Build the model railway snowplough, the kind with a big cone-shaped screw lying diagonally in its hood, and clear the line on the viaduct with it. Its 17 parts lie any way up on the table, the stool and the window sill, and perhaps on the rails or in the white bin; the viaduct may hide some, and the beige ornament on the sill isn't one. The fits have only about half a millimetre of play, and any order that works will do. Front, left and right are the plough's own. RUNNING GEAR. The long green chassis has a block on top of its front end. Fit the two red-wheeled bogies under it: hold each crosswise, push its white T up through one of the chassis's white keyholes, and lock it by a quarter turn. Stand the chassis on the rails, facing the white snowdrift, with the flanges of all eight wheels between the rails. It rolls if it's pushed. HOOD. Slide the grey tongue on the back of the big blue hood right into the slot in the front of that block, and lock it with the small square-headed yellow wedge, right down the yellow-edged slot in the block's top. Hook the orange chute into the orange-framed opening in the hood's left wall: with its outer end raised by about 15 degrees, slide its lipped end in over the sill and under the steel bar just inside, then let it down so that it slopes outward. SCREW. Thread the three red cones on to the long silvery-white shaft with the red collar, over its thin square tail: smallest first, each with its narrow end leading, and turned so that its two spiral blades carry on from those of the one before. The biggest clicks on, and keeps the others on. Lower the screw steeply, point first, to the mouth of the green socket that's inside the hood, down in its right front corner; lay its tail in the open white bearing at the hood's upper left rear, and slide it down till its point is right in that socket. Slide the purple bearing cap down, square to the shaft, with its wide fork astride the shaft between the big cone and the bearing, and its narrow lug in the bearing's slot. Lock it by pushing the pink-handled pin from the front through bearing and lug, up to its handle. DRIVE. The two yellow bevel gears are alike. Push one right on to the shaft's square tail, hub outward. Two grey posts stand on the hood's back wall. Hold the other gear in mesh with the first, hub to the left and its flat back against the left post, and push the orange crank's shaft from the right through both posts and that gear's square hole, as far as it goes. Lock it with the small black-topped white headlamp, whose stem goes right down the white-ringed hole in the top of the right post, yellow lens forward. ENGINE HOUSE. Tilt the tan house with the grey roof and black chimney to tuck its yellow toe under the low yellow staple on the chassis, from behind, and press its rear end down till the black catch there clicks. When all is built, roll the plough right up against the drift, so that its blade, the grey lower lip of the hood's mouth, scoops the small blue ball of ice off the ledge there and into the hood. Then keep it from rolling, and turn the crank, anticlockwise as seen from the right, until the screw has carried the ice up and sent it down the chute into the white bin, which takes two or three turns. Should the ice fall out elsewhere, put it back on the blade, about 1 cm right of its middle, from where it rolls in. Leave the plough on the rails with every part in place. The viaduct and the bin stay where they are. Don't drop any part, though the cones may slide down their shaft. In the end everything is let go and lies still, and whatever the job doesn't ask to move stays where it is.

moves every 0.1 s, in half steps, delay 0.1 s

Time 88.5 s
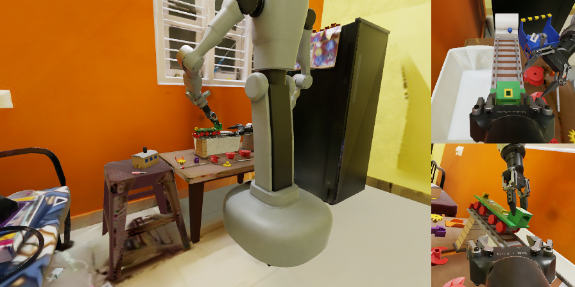C514 R519569603405518525516458590079e642481593 L504559610552579533554500416048e470462504

L504508501
L503508500
L503508500
L503506500
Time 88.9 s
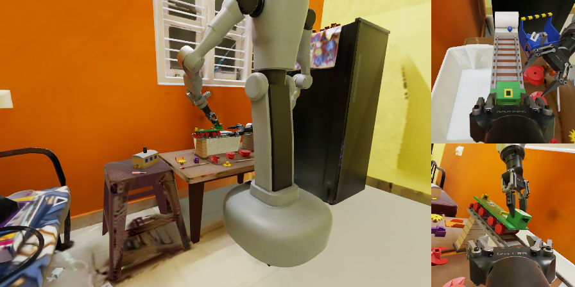C514 R519569603405518525516458590079e642481593 L505560610552579533554500416048e471463505

L503504500
hold
hold
hold
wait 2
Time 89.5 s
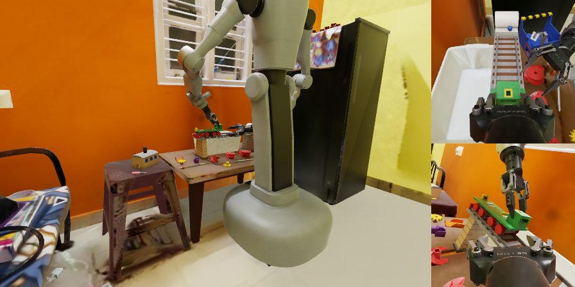C514 R519569603405518525516458590079e642481593 L505561610552579533554500416048e471463505

hold
L501500498500500500514
L501500498500500500513
L501500498500500500511
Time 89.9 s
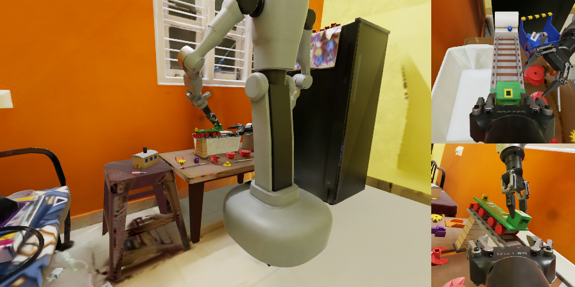C514 R519569603405518525516458590079e642481593 L505561610552579533554500416052e471463505

hold
hold
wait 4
L492492497
L487484493
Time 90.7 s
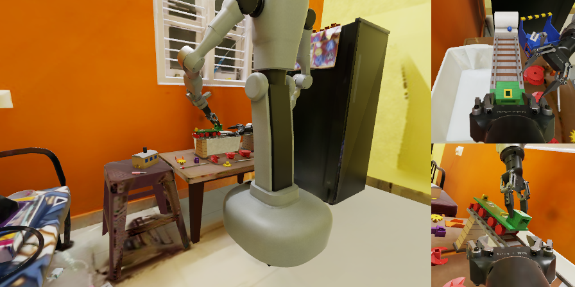C514 R519569603405518525516458590079e642481593 L505560610552579533554500416059e471463505

L484478491
L486476492
L486476492
L487480493
